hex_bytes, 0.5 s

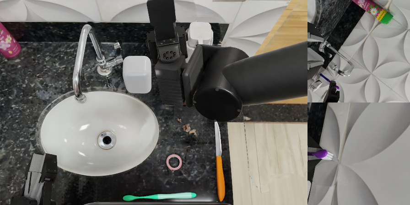R 26 547 390, -4 46 88, 98 -14 11, 6. L -233 584 74, 12 -2 99, 79 -60 -11, 35. Camera 757, 0 94 33, 100 0 0

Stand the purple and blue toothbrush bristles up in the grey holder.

59678F94B801802800FFF800800800800800800A9D
